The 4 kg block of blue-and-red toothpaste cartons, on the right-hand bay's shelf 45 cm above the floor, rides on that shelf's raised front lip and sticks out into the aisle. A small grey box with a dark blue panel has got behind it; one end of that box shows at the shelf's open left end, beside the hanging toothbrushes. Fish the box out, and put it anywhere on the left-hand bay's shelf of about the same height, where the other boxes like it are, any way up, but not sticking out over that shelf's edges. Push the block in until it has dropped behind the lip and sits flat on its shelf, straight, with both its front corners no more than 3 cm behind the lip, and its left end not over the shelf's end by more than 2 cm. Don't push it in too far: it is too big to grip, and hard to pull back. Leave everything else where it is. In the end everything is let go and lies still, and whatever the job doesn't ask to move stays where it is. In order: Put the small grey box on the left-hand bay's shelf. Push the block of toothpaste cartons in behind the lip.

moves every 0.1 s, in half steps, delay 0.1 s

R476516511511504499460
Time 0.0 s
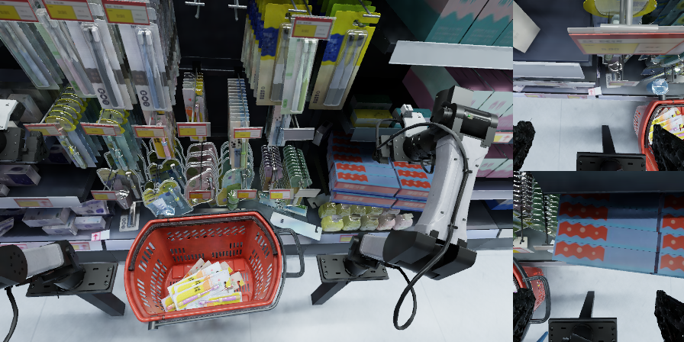C552 R602630366498588547600501502094 L379630353496588548600501506094

R455532521520506500460
R445534525528510498476
R451522533539520498495
R456516544543528498500
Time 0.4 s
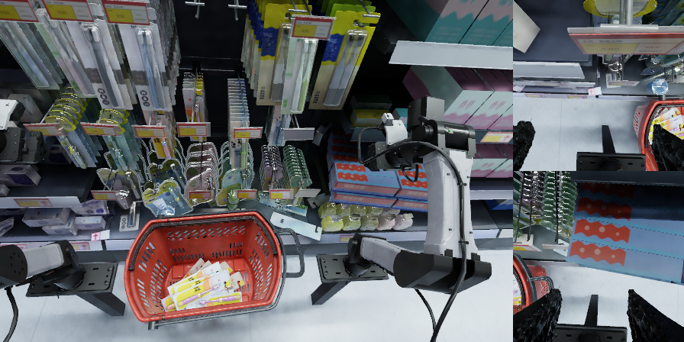C552 R593638367495587550600501508052 L379630353496588548600501506094

R461516549541530499500
R462514552545534502500
R464512556547538503500
R466508551546536505500
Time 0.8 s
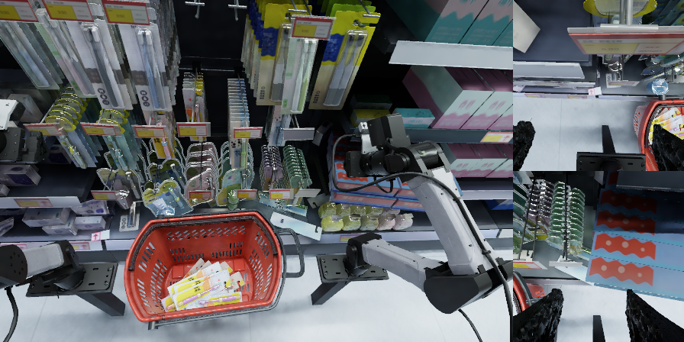C552 R582646370499580560600496507051 L379630353496588548600501506094

R469506558549538506500
R467508563552538507500
R469508558546534505500
R471510566546532505500
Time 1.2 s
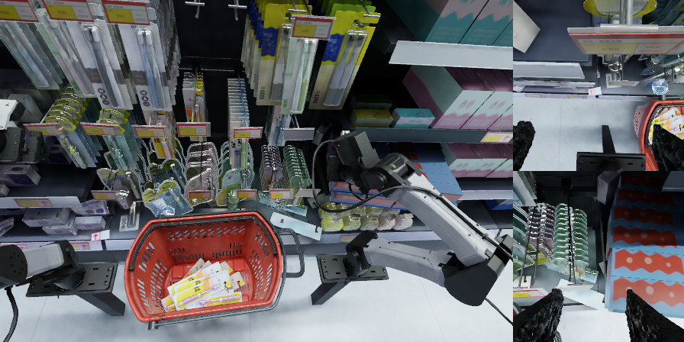C552 R574653375505568573600495498051 L379630353496588548600501506094

R472514572546532505500
R476514568544530504500
R478514572542528505500
R480508577545528506500
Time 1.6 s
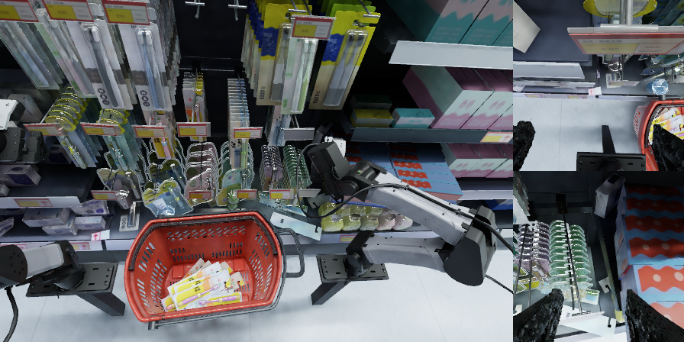C552 R569662384515558580599492487051 L379630353496588548600501506094

R482512576542526505500
R487516578541526503500
R491512581541526503500
R495512581540526501500
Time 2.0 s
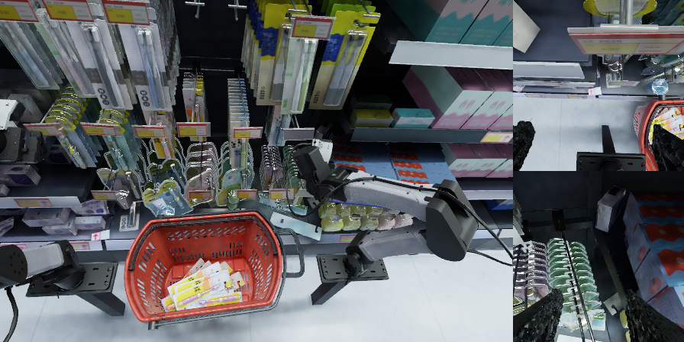C552 R565670394523547585597493477051 L379630353496588548600501506094

R501510585537526499500
R508508584536526497500
R511500576532524498500
R516490578532524498500
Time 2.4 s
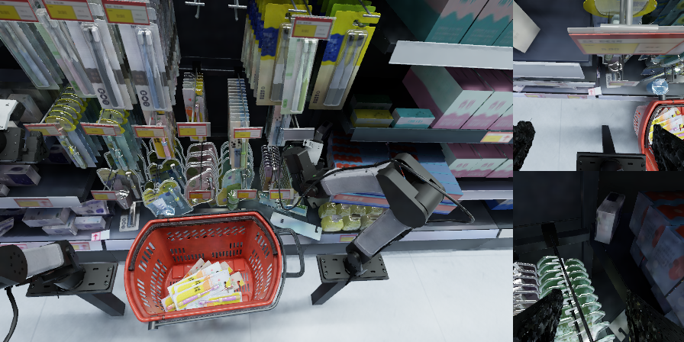C552 R564679405533537587594493467051 L379630353496588548600501506094

R519482586532524498500
R518474578530522499500
R521478576525520497500
R522480571523520496500
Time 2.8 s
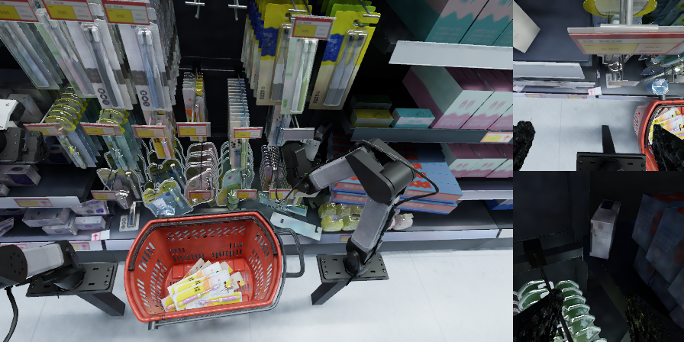C552 R567683416541528586591495458051 L379630353496588548600501506094

R523484569520520495500
R517486547515516495500
R517486538514514496500
R516486535514512496500
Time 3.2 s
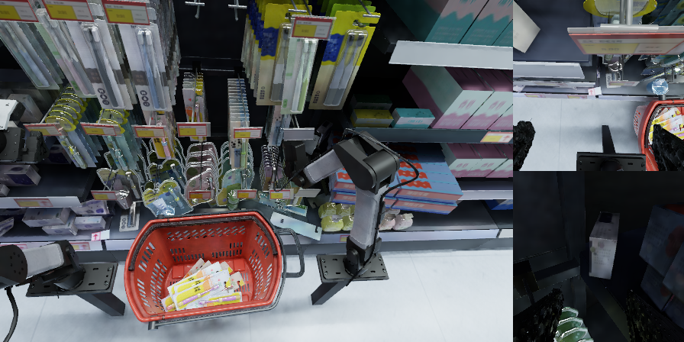C552 R569683425547523585588497452051 L379630353496588548600501506094

R517490538512512497500
R517492532511512495500
R513490529509512496500
R512490525509512496500
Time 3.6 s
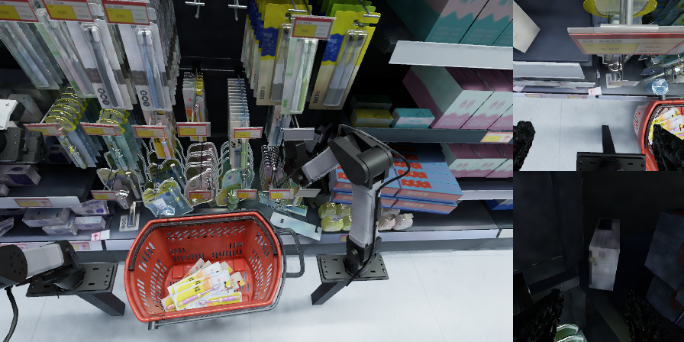C552 R571684429550519584586498449051 L379630353496588548600501506094

R513492525507510497500
R514496522507510497500
R514496522505510496500
R510494517505510496500
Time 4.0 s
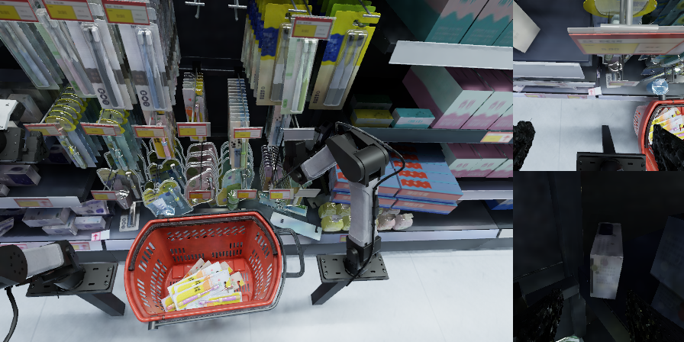C552 R572684432552517584585498447051 L379630353496588548600501506094

R508492512505508496500
R508492507505508498500
R507496506503506497500
R507496506503506497500
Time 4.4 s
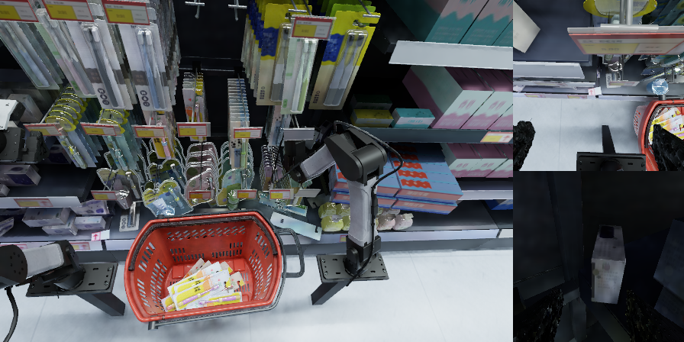C552 R572684433553516583585499447051 L379630353496588548600501506094

R507496506503506497500
R507498506503506497500
R507498506501506497500
R509500505501506497500
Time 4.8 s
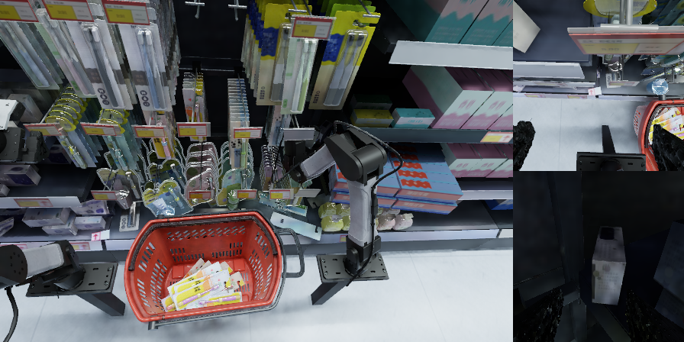C552 R572684433553516584585499447051 L379630353496588548600501506094

R509498505501506497500
R509498505501506497500
R509498505501506497500
R509498505501506497500
R522502510505512498500
R535504515507518497500
R538504520508518498500
R534500522508514498500
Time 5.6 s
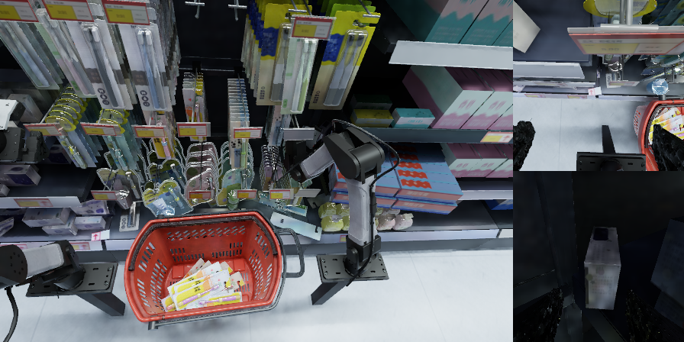C552 R575685434557514581582499443051 L379630353496588548600501506094

R524494524506508499500
R520494524504504500500
R515496524
R511498524
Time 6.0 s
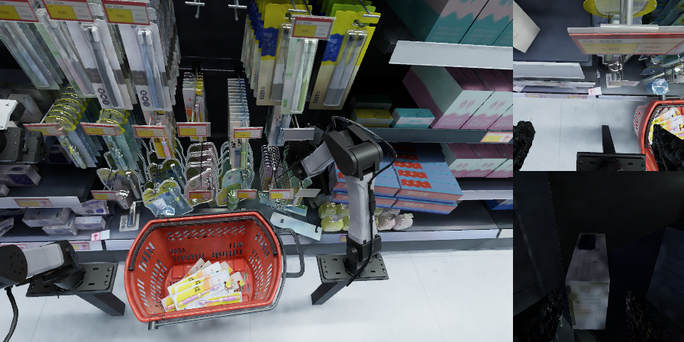C552 R580685438561512578579500438051 L379630353496588548600501506094

R506502523
R502502523
R500504524
R503502525
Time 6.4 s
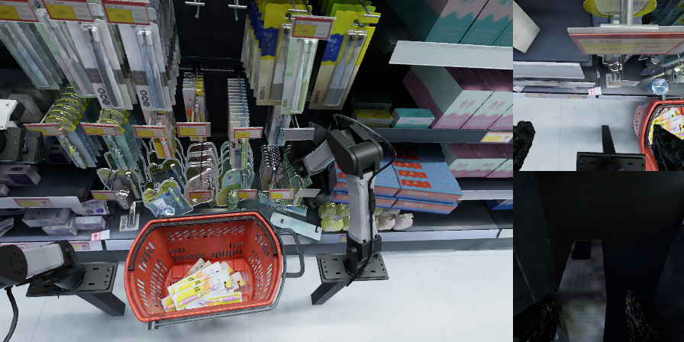C552 R583684440563512577578500437051 L379630353496588548600501506094

R501504522
R499504516500494500493
R497504512500496500493
R494502511502496499486
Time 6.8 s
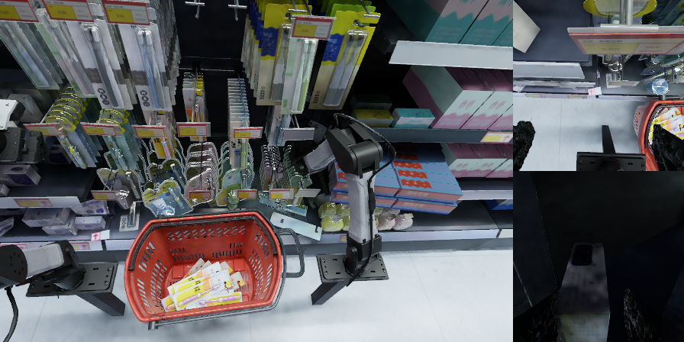C552 R584685442563512577578500437046 L379630353496588548600501506094

R493502510500494500486
R493502510500496500486
R494502507500496500486
R494502507500496500486
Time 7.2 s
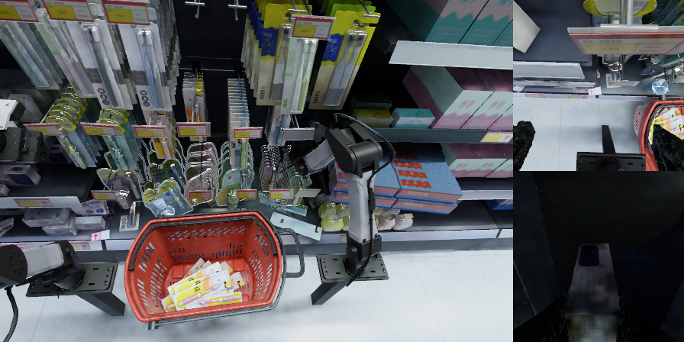C552 R584685442562512577578500437032 L379630353496588548600501506094

R494502507500496500493
R494502507500496500493
R494502507500496500493
R494502507
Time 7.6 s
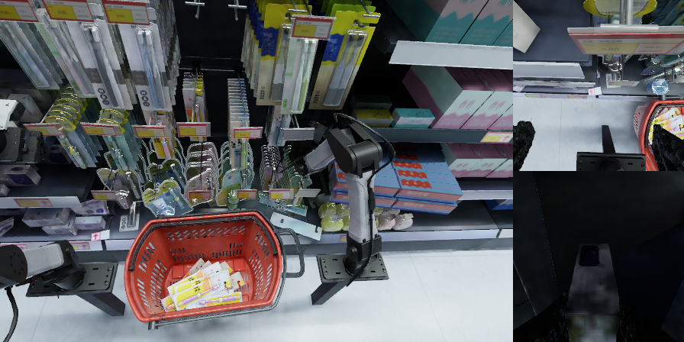C552 R583685442562512577578500437032 L379630353496588548600501506094

R496502506
R498502505
R499502503
hold
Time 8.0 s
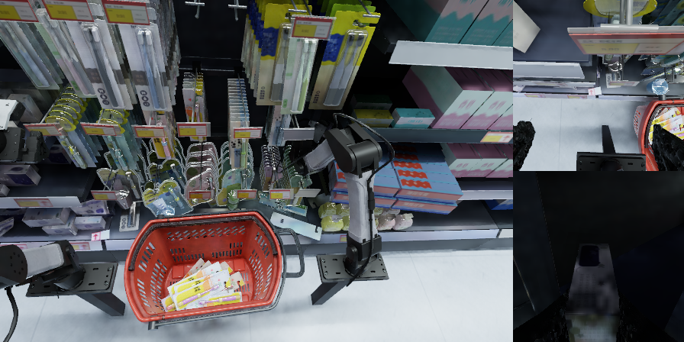C552 R583685442562511578578500438032 L379630353496588548600501506094

hold
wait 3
R481490482498494501490 L522506499505512498470
R465478461498490501490 L545514497511524495470
R451468441496486500490 L565518497517536494484
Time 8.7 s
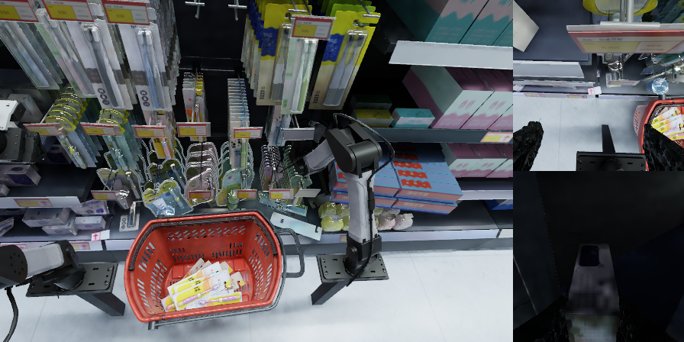C552 R583685442561511578579500438032 L380631353497588547600500505073

R441456424496484500490 L577508500523544494500
R439452416496480502490 L575502505526544495500
R451448412499482503490 L570500510525540493500
R469454422502486504490 L558500511522534494500
